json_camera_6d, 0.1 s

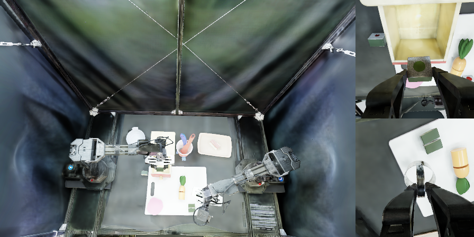R 135 424 1006, -9 55 83, -94 -32 12, 9. L -98 277 1070, -4 56 83, 100 4 2, 37. Camera 1236, 2 -44 -90
{"right": {"position": [0.135, 0.424, 1.006], "rotation": [-0.335, 0.768, -0.546, -0.938, -0.325, 0.118], "gripper": 0.009}, "left": {"position": [-0.098, 0.277, 1.070], "rotation": [0.017, -0.827, 0.562, 0.999, 0.036, 0.023], "gripper": 0.037}}

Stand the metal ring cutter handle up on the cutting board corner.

{"right": {"position": [0.140, 0.443, 1.021], "rotation": [-0.289, 0.792, -0.537, -0.956, -0.266, 0.123], "gripper": 0.000}, "left": {"position": [-0.095, 0.272, 1.074], "rotation": [0.017, -0.828, 0.560, 1.000, 0.025, 0.007], "gripper": 0.024}}
